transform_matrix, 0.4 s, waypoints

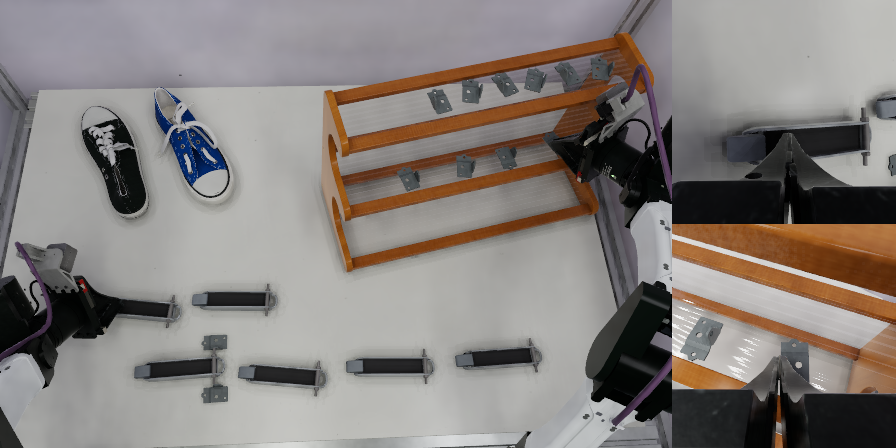R 518 -421 187, 80 51 -31, 53 -85 -1, 3. L 313 327 34, 72 -39 -57, -14 -89 43, 0. Camera 7 2 1003, 41 -5 -91, -4 -100 4
right matrix: 0.273 0.531 0.802 0.518 0.156 -0.847 0.507 -0.421 0.949 -0.013 -0.315 0.187; gripper: 0.003
left matrix: 0.680 -0.140 0.720 0.313 0.229 -0.892 -0.390 0.327 0.697 0.430 -0.574 0.034; gripper: 0.000

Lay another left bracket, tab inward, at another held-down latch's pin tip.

right matrix: 0.267 0.525 0.808 0.514 0.162 -0.851 0.499 -0.425 0.950 -0.002 -0.312 0.234; gripper: 0.000
left matrix: 0.707 -0.115 0.698 0.307 0.234 -0.893 -0.384 0.325 0.667 0.435 -0.605 0.025
